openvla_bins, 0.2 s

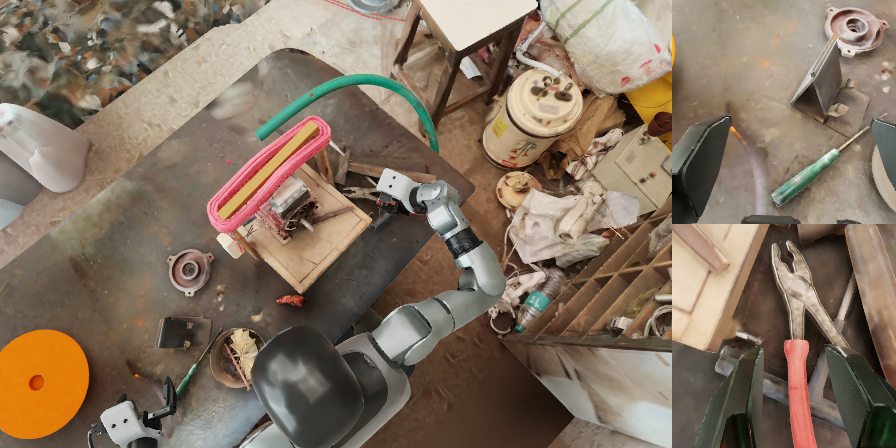R 113 -57 991, -55 -3 83, 40 -89 23, 34. L -359 315 818, -27 -59 76, 93 -36 5, 82. Camera 1008, -1 -25 -97

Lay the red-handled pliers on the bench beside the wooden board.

129 129 131 128 128 128 105 128 128 128 128 128 128 255
